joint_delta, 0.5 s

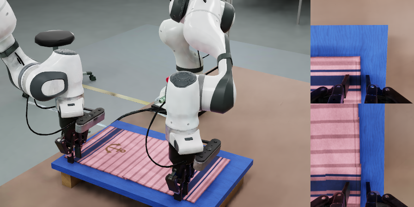R joints 41 -12 52 -160 19 151 70, 5 -151 104, 0 0 -100, 10 -99 0, 31. L joints -47 49 -19 -74 17 121 -72, 392 -109 104, 0 0 -100, 11 -99 0, 32. Camera 1003 -1040 892, -55 72 -42, 80 60 0

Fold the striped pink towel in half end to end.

R495507503500496504498469 L497508503509500496497468
